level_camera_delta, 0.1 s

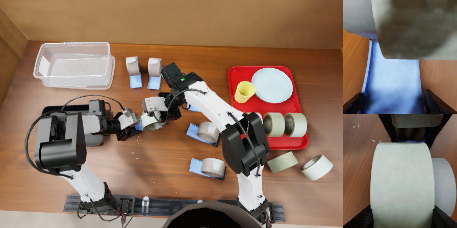R -50 787 328, -51 86 -11, -27 -4 96, 48. L -150 890 322, 73 63 26, 33 0 -94, 54. Camera 908, 0 92 39, 100 0 0

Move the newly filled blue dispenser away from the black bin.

R498501513504500499456 L500500500500500500459
